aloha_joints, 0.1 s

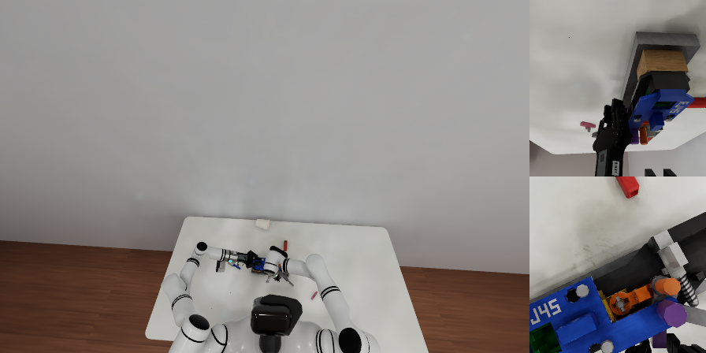R joints 84 115 -158 -53 74 65 106, 316 -11 53, 10 -5 -99, -48 -88 0, 22. L joints -36 -92 117 44 -127 -71 290, 361 70 170, 0 -92 -40, 100 -2 5, 14. Camera -51 22 1338, 66 3 -75, 4 -100 0
[-0.629, -1.609, 2.036, 0.771, -2.216, -1.247, 5.053, 0.22, 1.472, 2.005, -2.752, -0.928, 1.300, 1.143, 1.850, 0.36]

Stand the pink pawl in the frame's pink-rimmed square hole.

[-0.629, -1.609, 2.036, 0.771, -2.216, -1.247, 5.053, 0.22, 1.472, 2.005, -2.752, -0.928, 1.300, 1.143, 1.850, 0.36]
